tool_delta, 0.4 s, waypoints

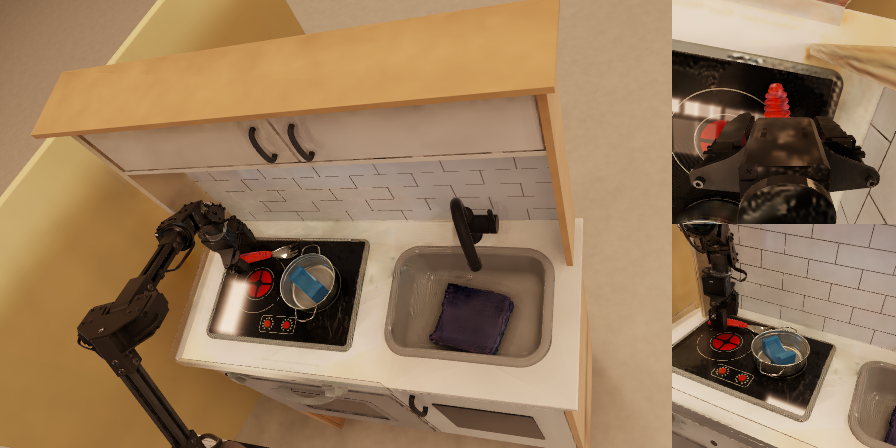R -516 825 488, -1 100 2, 4 -1 100, 51. Camera 914, -33 80 50, 92 38 0

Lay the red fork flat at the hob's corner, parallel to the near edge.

R500499505501500500458
